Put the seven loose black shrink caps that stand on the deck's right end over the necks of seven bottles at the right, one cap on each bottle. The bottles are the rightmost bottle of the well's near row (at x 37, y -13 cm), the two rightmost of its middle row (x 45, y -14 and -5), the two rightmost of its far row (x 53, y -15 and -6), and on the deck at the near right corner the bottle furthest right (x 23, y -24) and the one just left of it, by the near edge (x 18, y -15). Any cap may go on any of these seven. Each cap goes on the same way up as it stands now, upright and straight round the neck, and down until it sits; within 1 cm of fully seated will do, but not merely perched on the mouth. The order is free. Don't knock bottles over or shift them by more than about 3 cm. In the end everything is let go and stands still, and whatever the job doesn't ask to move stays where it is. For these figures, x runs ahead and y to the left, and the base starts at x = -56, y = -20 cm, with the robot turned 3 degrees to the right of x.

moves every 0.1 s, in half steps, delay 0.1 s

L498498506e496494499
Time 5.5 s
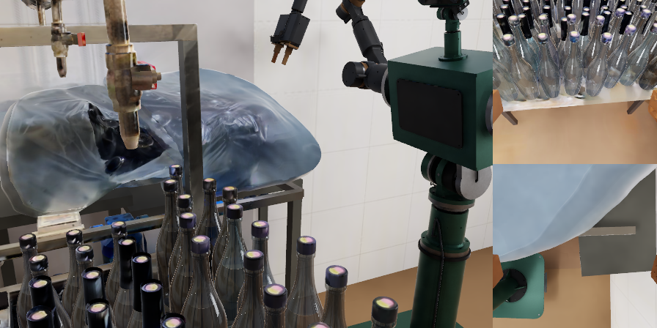C518 R527542645466593485463502593072e605487710 L595540406419551471465497594072e689547375 E500534

L488496526501504498500e484474498
L475490550504510495500e470448500
L468486574505512493500e458422504
L465486594503514491500e446400512
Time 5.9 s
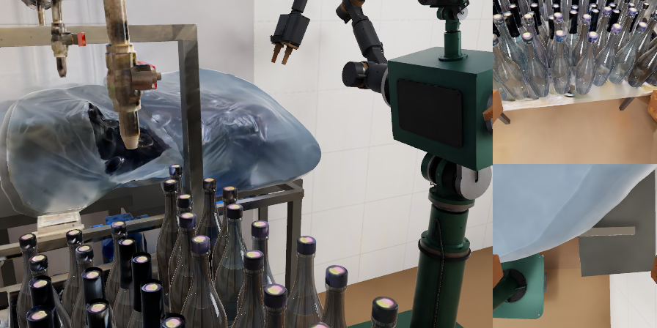C518 R526542645466593485463502593072e605487710 L591538414419553477470495595072e685539375 E500534

L466490609505514487500e440384525
L473496618504510482500e436370540
L480506623503506480500e437364560
L488516624501502479500e441364578
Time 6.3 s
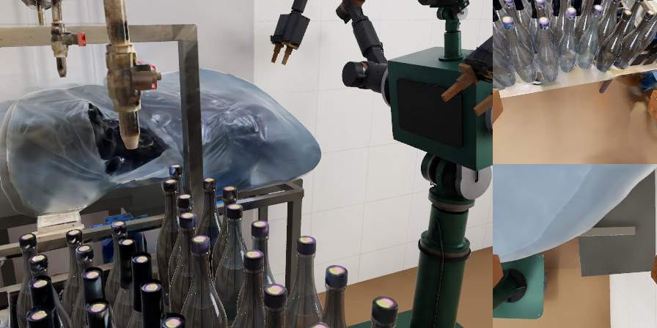C518 R526542645466593485463502593072e605487710 L584537442425565489478491597072e671511385 E500534

L497526616499498478500e447370596
L503536606499492478500e455380609
L509544591499486478500e462392618
L512548577496482482500e469408623
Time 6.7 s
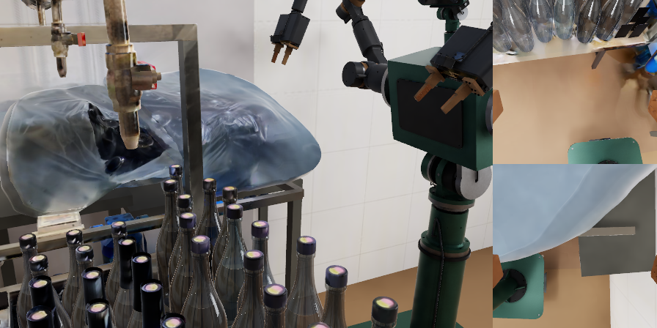C518 R526542645466593485463502593072e605487710 L584544466437577487471492595072e661486405 E500534

L511548562495480485500e474424623
L512544547494480487500e480444610
L512538532493482491500e486460595
L508530520494486493500e491474571
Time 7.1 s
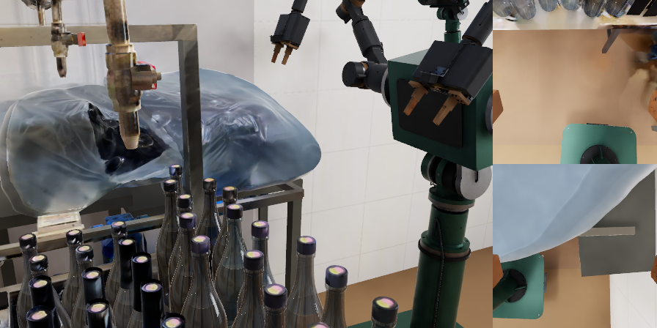C518 R526542645466593485463502593072e605487710 L586552477447582478458497591072e657473425 E500534

L505518508497492497500e495486541
L502508501e499496515
L501504496
L502504494
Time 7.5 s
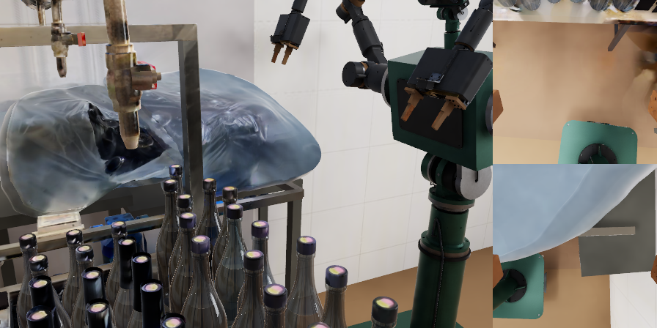C518 R526542645466593485463502593072e606487710 L587555480449582475454498589072e655470433 E500534

L502504494
L501502496
hold
B503502494
B506505489
B509507484
B512509481
B512509480
B512510480
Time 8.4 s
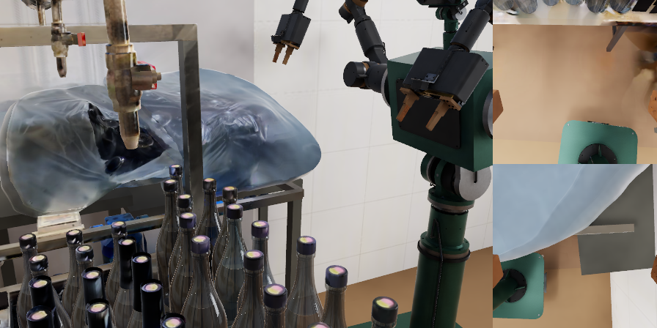C518 R528542646466593486466502594072e608487709 L583555479449582476456498590072e651470431 E500534

B512510480
B512510480
B512510480
B512510480
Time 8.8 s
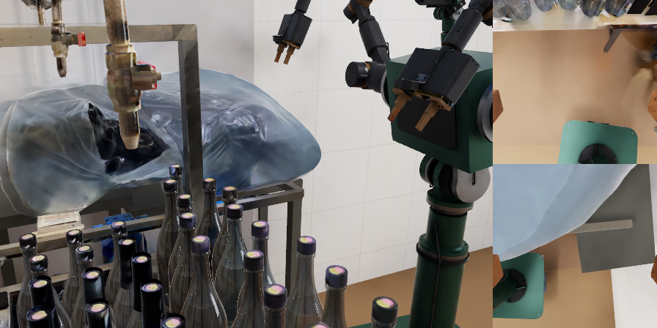C518 R529542647465593487470502595072e612487707 L578555479448582478459498591072e644470428 E500534

B512510480
B512510480
B512510479
B512510479
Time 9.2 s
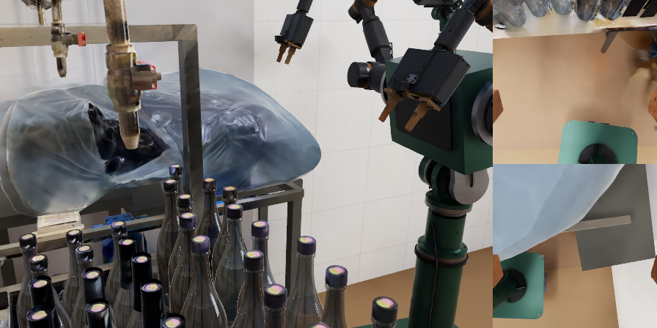C518 R530542648465593488473502596072e616487705 L573555478447582480463498593072e637470425 E500534

B512509479
B512509480
B512510480
B512510480
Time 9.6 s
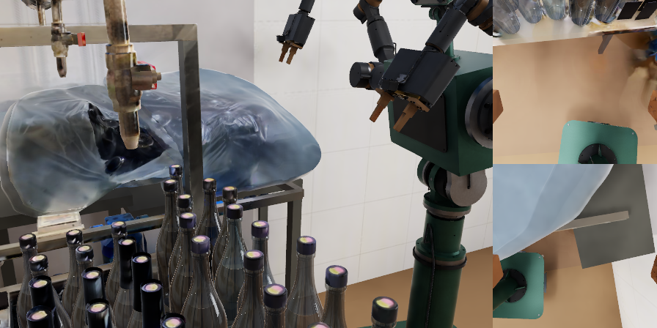C518 R532542650464593490477502597072e620487703 L567555478446582482467498594072e629470422 E500534

B512510480
B512510479
B512510479
B512510479
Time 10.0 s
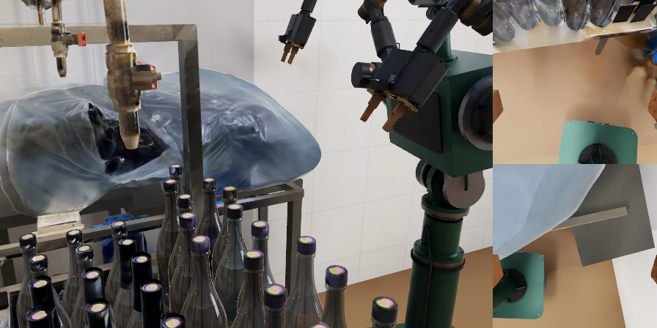C518 R534542651464593491481502598072e623487700 L562555478446582485470498596072e622470420 E500534

B512510479
B512510480
B512510480
B512510480
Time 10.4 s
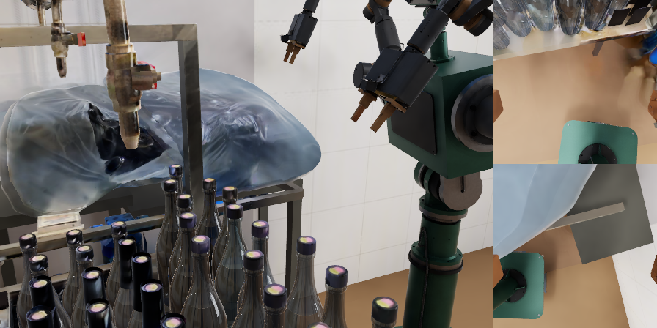C518 R536542652464593493486502599072e627487697 L556555478445582487475498597072e613470417 E500534

B512510480
B512510480
B512510479
B512510479
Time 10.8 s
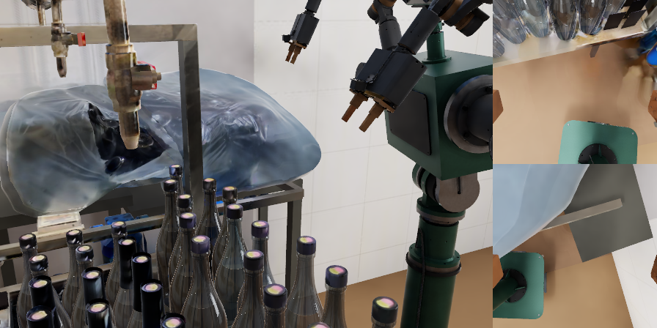C518 R537542653463593494489502599072e631487695 L551555478444582489479498598072e605470415 E500534

B512510479
B512510480
B512510480
B512510480
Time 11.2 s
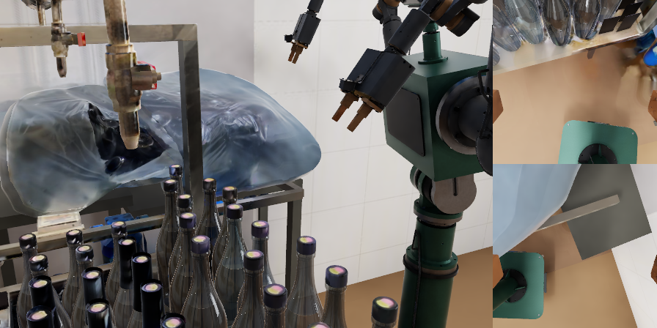C518 R539542654463593496493502600072e634487692 L546555479444582491483498598072e598470414 E500534

B511510480
B511510479
B511510479
B512510479
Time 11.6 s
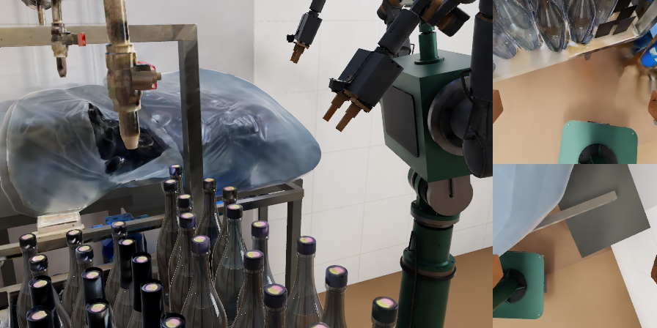C518 R541542655463593497497502600072e637487689 L541555479444582493486498599072e591470413 E500534

B512510480
B512510480
B512510480
B512510480
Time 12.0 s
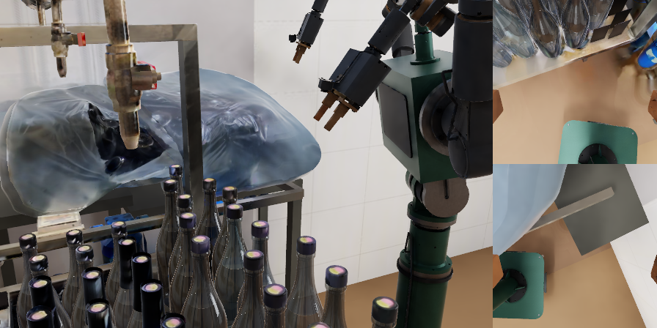C518 R542542656463593498501502600072e640487686 L536555480444582496490498599072e583470412 E500534

B512510479
B512510479
B511510479
B511510479
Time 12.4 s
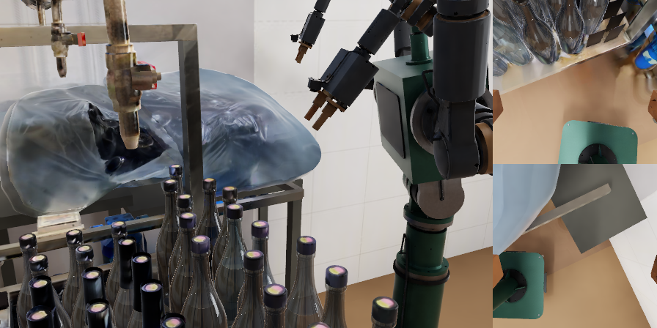C518 R544542656463593500505502600072e643487683 L531555481443582498494498600072e575470411 E500534

B511510480
B512510480
B512510480
B512510480
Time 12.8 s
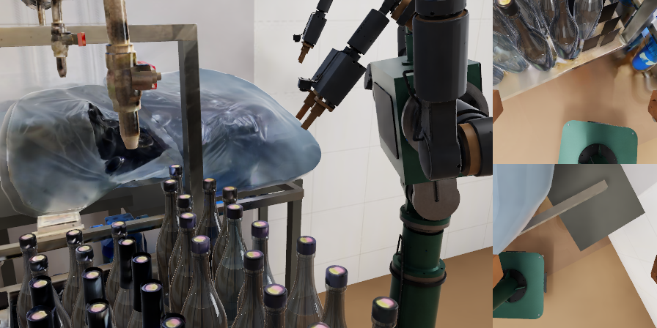C518 R546542657463593502509502600072e646487680 L526555483443582500498498600072e566470411 E500534

B511510479
B511510479
B511510480
B512510480
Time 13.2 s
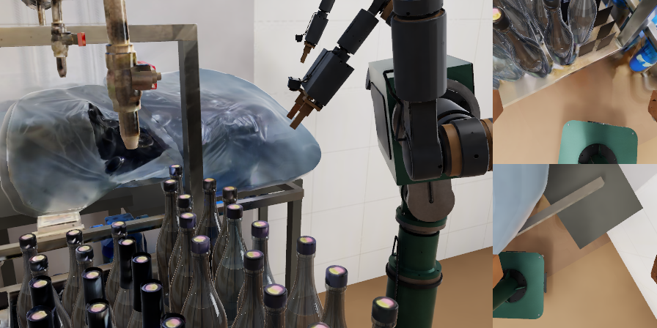C518 R548542658463593503513502599072e649487677 L521555484443582502502498600072e559470411 E500534

B512510480
B512510480
B511510479
B511510479
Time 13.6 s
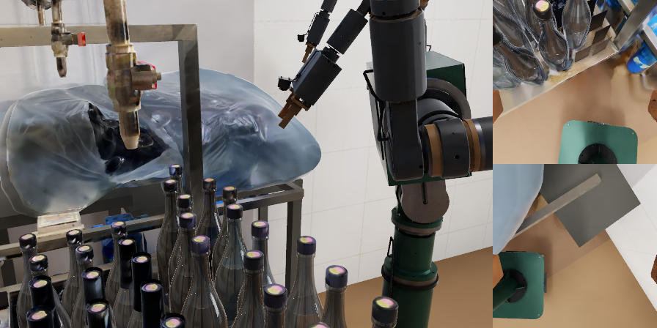C518 R550542658463593504517502599072e651487673 L516555486444582505506498600072e552470411 E500534

B511510479
B511510480
B512510480
B512510480
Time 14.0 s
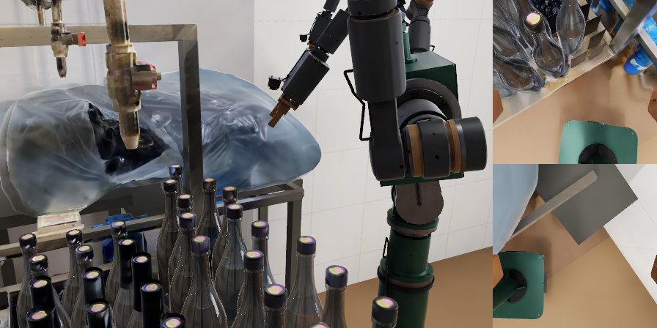C518 R552542659463593506521502598072e654487669 L511555488444582507510498599072e543470412 E500534

B512510480
B511510479
B511510479
B511510479
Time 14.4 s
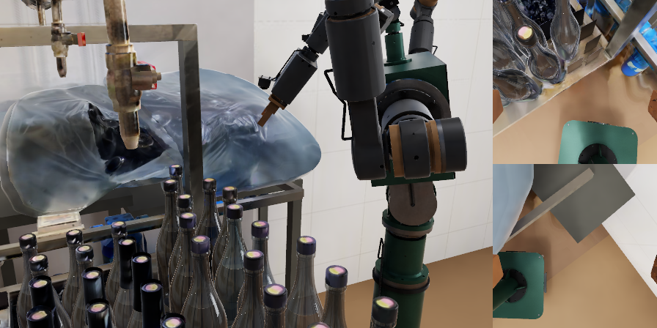C518 R554542659464593507525502597072e656487666 L506555490444582509514498599072e535470412 E500534

B511510480
B511510480
B511510480
B511510480
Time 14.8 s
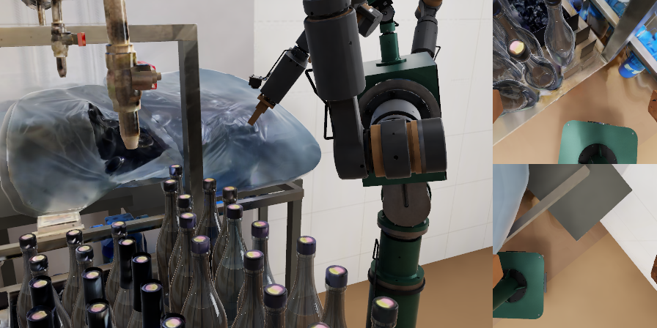C518 R556542659464593509528502596072e658487662 L502555492445582511518498598072e528470414 E500534

B511510479
B508508485
B505505491
hold
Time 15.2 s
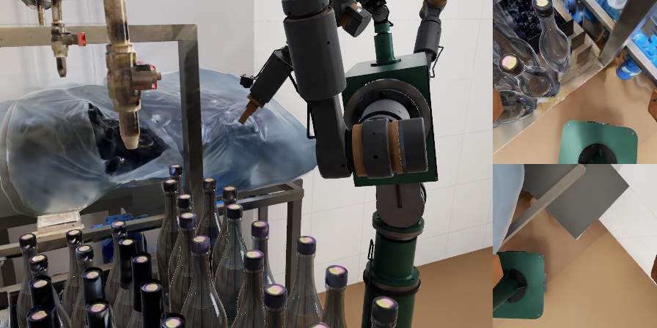C518 R558542660464593510532502595072e660487659 L498555494445582513521498598072e522470415 E500534

hold
hold
hold
hold
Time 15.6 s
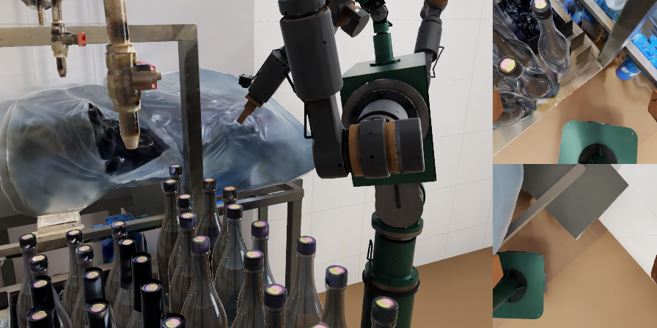C518 R558542660464593510532502595072e660487658 L497555495445582513522498598072e520470415 E503535

E672530
E672530
E626511
E555501
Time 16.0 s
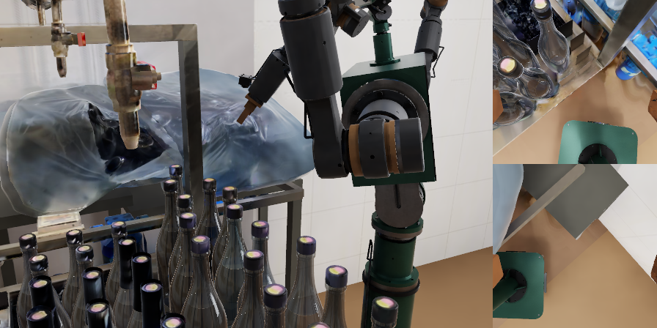C518 R558542660464593510532502595072e660487658 L497555495445582513522498598072e520470415 E525540

E511500
hold
hold
L493520502500504500479
